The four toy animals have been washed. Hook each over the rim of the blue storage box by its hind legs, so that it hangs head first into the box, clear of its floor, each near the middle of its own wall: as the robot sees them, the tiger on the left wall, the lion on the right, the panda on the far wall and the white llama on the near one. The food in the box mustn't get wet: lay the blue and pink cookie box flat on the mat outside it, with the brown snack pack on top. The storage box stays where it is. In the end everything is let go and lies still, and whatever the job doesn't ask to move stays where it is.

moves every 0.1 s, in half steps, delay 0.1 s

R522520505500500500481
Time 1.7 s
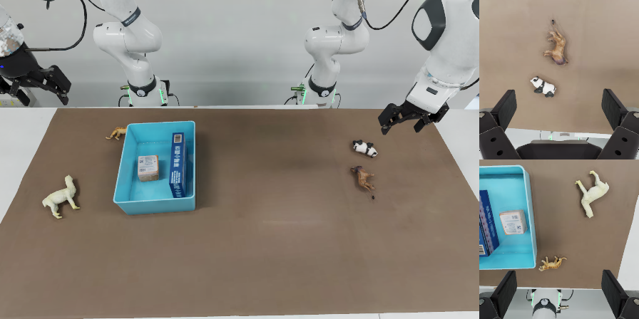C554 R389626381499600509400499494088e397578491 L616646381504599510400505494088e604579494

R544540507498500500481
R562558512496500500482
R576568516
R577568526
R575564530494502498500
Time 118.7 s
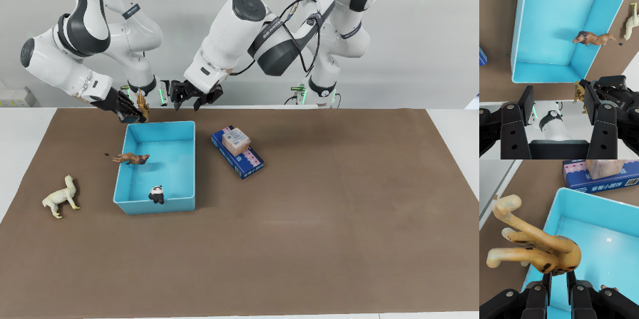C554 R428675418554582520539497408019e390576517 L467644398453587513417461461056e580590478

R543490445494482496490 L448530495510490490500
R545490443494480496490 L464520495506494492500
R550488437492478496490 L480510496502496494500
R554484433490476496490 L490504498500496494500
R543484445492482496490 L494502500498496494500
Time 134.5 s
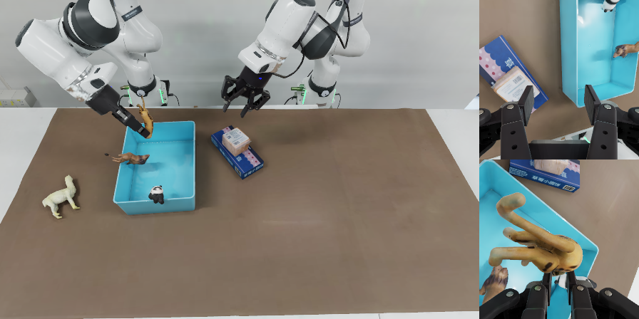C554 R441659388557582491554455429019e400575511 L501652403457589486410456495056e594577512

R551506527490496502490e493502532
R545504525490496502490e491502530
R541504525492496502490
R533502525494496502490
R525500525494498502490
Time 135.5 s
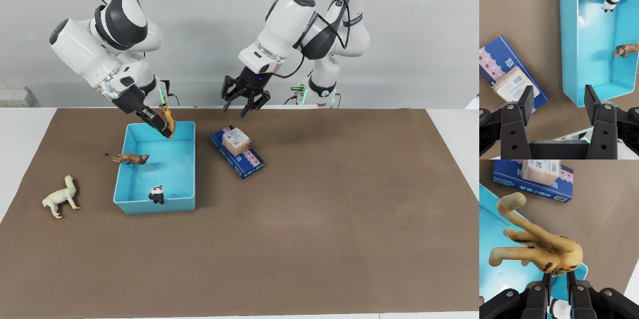C554 R455661389556582488556452432019e401576512 L501652403457589486410456495056e594577512

R511500522494498502490
R505500520
R503500522
R501500522
R501498522
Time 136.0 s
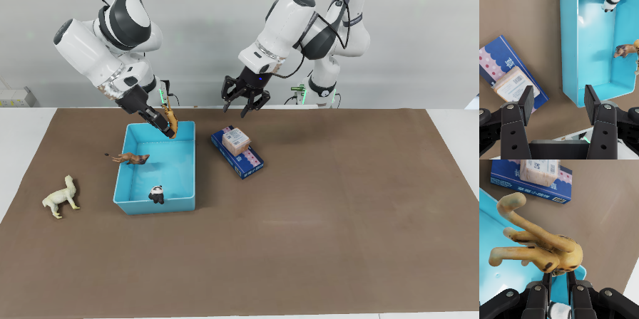C554 R456661389556582487556451433019e401576513 L501653403457589486410456495056e594577512

R501498520
R502498516
R500498508
hold
hold
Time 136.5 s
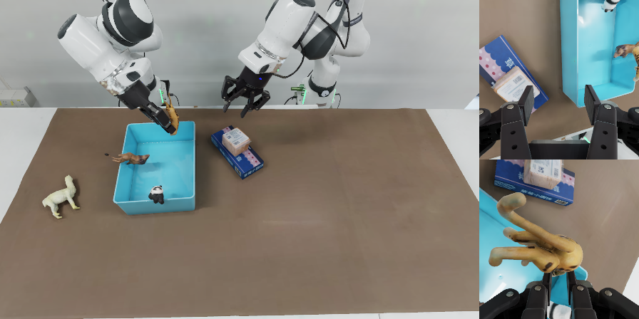C554 R456660393556582486556450434019e400576516 L501653403457589486410456495056e594577512

R500502494
R500504494
R500504494
R500504494
R500504494
R500504494
R500502494
R500502494
R500500496
R500498496
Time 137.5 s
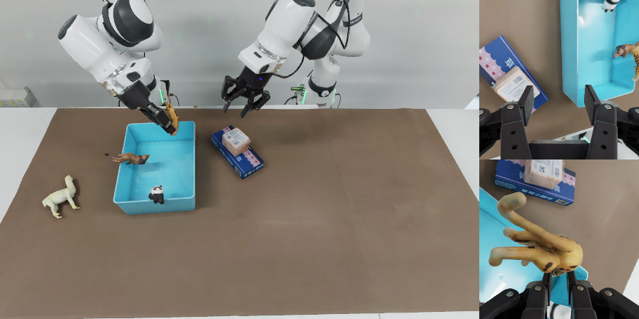C554 R456661393555582486557450434019e400576516 L501653403457589486410456495056e594577512

R500496496
R500496496
R500496496
hold
hold
hold
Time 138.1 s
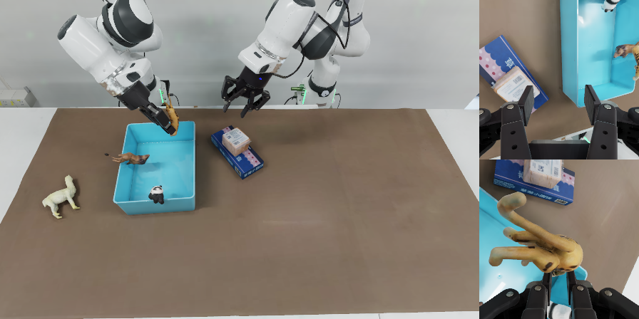C554 R456661392556582486557450434019e400576516 L501653403457589486410456495056e594577512

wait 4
R470498507504510496490
R442498511508520490490
R420500516510528488490
R405500526512532486490
R403498538512536486490
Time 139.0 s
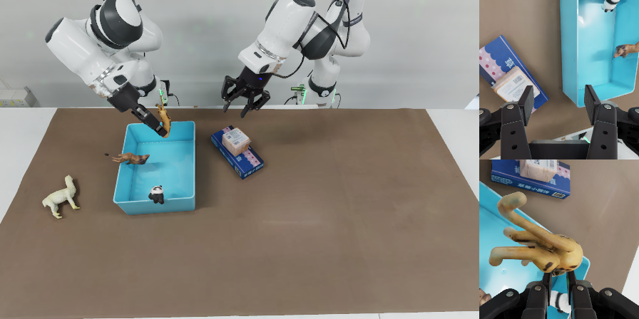C554 R449661390558580483549450429019e400576516 L501653403457589486410456495056e594577512

R409496544512536486490
R409494546514536484490
R411494546514536484490
R413496544514534484490
R413498542514534482490
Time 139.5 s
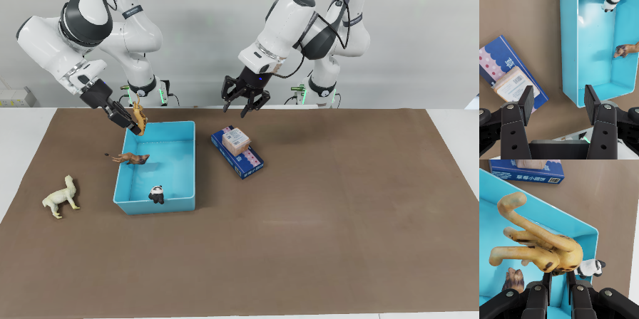C554 R430661392561576477528452417019e398576522 L501653403457589486410456495056e594577512

R415498542514534482490
R419498540514534482490
R419498540514534480490
R419496540517534478490
R421496540517532478490
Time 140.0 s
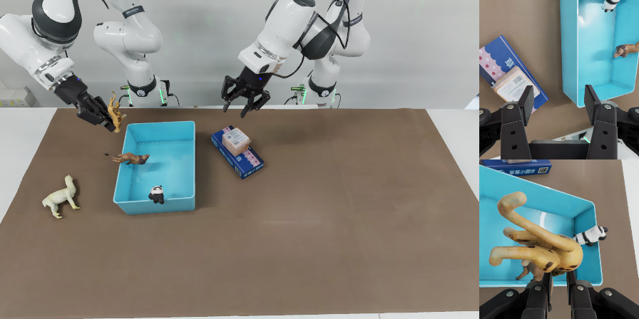C554 R412661395564571470506457410019e397577526 L501653403457589486410456495056e594577512

R451496535543556469490
R479498529569580460490
R503500524589596454490
R513500520597602450490
R514502518601606451490
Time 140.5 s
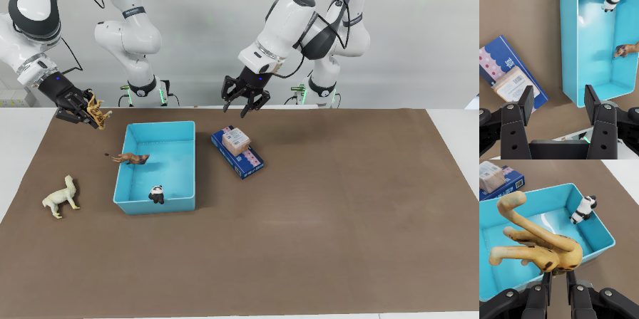C554 R402660397566568467460494409019e398577526 L501653403457589486410456495056e594577512

R510502518603608449490
R508502518603608447490e522502511
R506502516601606449490e522502509
R506500514575578462490
R506502514575578462490
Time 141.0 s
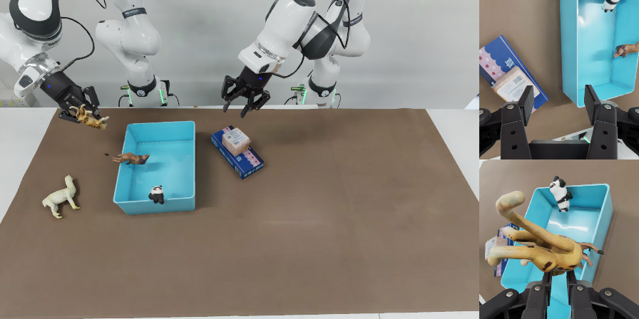C554 R403660398565568466425553461019e401577526 L501652403457589486410456495056e594577512

R506502512583586458490
R506502512595598452490
R504502510599604450490
R504502510601606449490
R504502510603608449490
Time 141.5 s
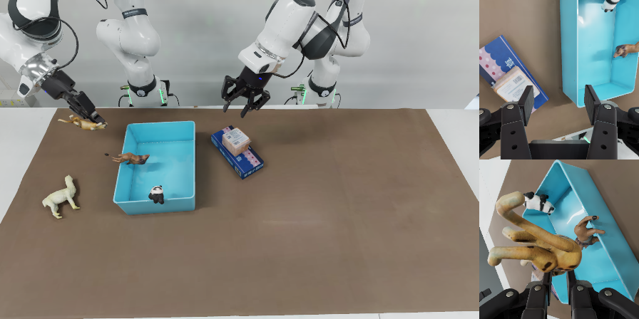C554 R403660398565568466449572546019e404577525 L501652403457589486410456495056e594577512

R474502513577584456490
R444502519553560465490
R423502520533544473490
R415518520525536475490
R418534516521532475490
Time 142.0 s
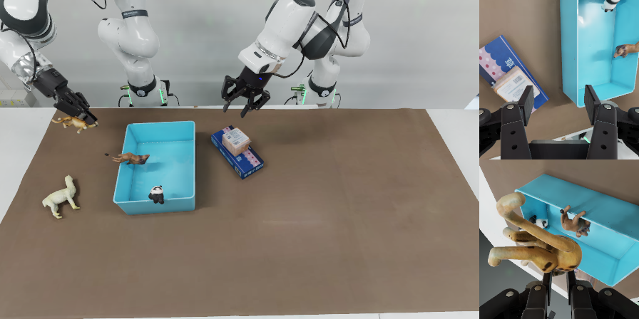C554 R397660400565566464493553585019e407577524 L501652403457589486410456495056e594577512

R428542514519528474490
R446562511521528475490
R462578509521528473490
R476586507521526475490
R482596510521526475490
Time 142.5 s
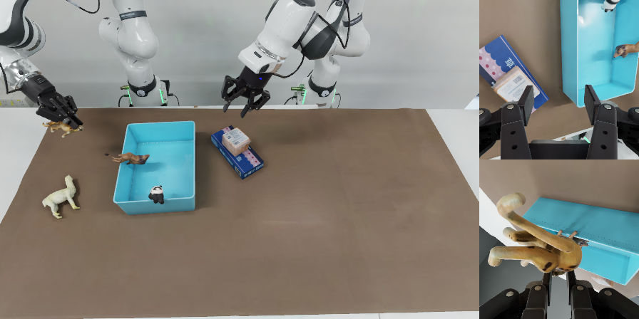C554 R382668401568559457519543588019e401576516 L501652403457589486410456495056e594577512

R482600510521528475490
R482598512521528477490
R482600512521526477490
R482602512519526474490
R484600512519524476490
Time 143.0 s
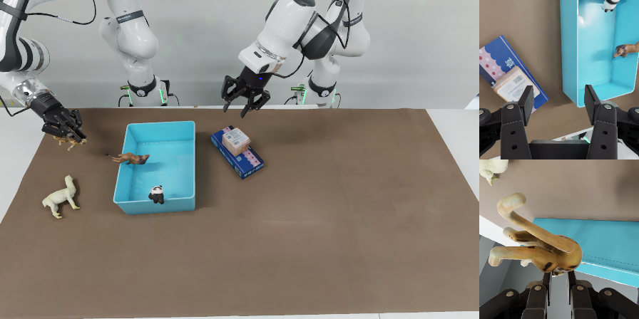C554 R378685402570553452540528588019e393576504 L501652403457589486410456495056e594577512

R488596512517520478490
R494588512514516482490
R498574508512514484490
R500560506510512488490
R500546504508508490490
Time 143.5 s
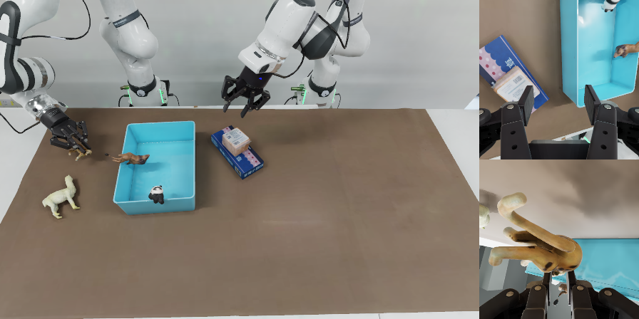C554 R376701403571548447553514584019e384578493 L501652403457589486410456495056e594577512

R498536504504506494490
R498530502
R500526504
R502524504
R502524504
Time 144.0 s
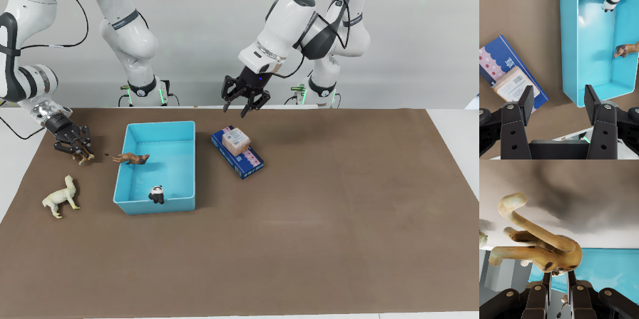C554 R375706403570546446556510582019e381580487 L501652403457589486410456495056e594577512

R502524504
R502522504
R502516504
R502512504
R502508502
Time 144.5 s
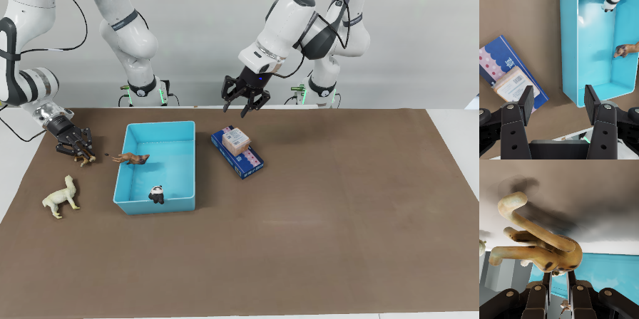C554 R375709403570546446556510582019e379581485 L501652403457589486410456495056e594577512

R502506504
R502506504
R502506504
R502506504
R504504504
R504502502
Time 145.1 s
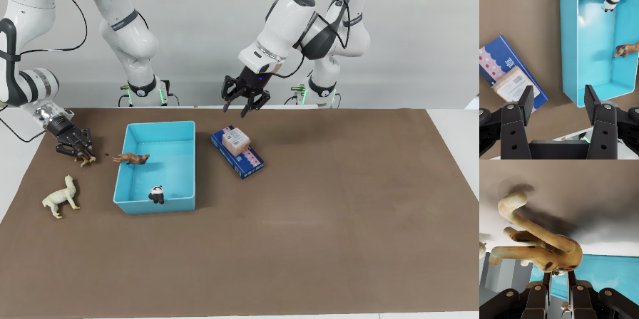C554 R375710403570546446557510582019e379582485 L501652403457589486410456495056e594577512

R504502502
R504502502
R504502502
R504502502
R504502502
R504502504
R504502504
R504502504
R504502504
R504502504
R504502504502498500520
R502502504502498500520
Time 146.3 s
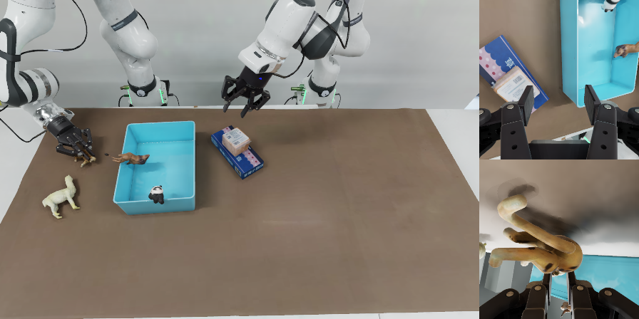C554 R375710403570546446556510582019e379582485 L501652403457589486410456495056e594577512

R502500504502500500520
R500498502500500500511
R494494498
R492492496
R492492496
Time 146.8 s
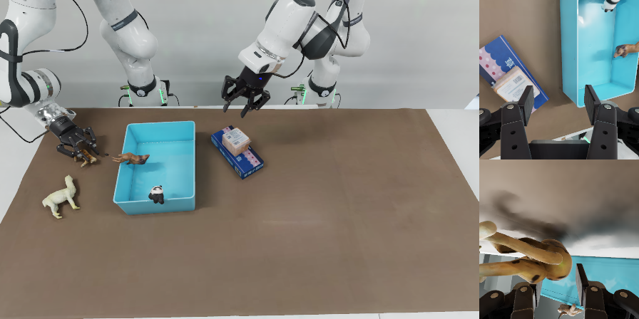C554 R376711404571547447556509582039e379582485 L501652403457589486410456495056e594577512

R492492496
R492492496
R494494496
R496494496
R498496498
hold
